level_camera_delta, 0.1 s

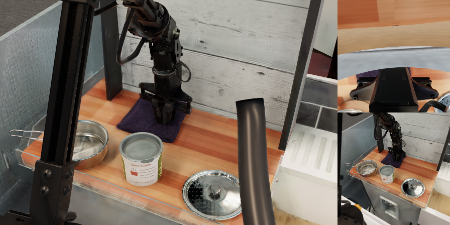R -6 441 577, 2 100 3, 87 0 -49, 3. Camera 462, 0 60 80, 100 0 0

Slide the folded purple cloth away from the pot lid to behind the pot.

R487501500499503502499
